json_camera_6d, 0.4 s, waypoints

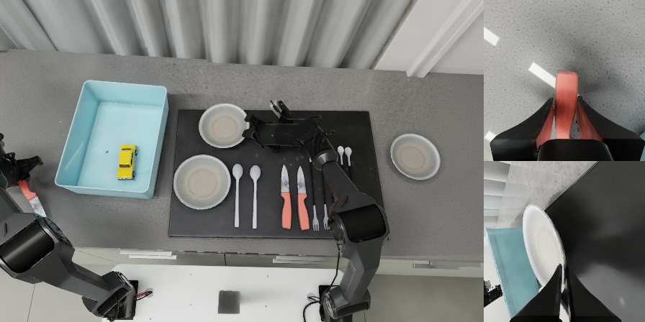R 16 -77 967, -72 -6 69, 56 55 62, 4. L -592 47 901, -17 25 95, 83 -49 28, 24. Camera 921, 3 -38 -93
{"right": {"position": [0.016, -0.077, 0.967], "rotation": [0.414, -0.835, 0.362, 0.559, 0.547, 0.623], "gripper": 0.004}, "left": {"position": [-0.592, 0.047, 0.901], "rotation": [-0.531, -0.839, 0.120, 0.829, -0.486, 0.276], "gripper": 0.024}}

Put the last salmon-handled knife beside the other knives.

{"right": {"position": [0.022, -0.089, 0.945], "rotation": [0.420, -0.836, 0.354, 0.521, 0.541, 0.660], "gripper": 0.000}, "left": {"position": [-0.590, 0.042, 0.889], "rotation": [-0.520, -0.849, 0.091, 0.832, -0.479, 0.279], "gripper": 0.000}}
